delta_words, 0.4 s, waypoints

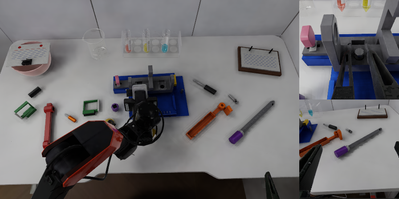R 346 549 65, 0 5 100, 100 4 0, 94. L -33 630 362, -8 20 98, 100 0 8, 20. Camera 696, 0 89 46, 100 0 0

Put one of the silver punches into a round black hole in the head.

R left 1 up 6 away 2 tipnear 2 tipleft 3 close 41 L up 3 near 8 close 1
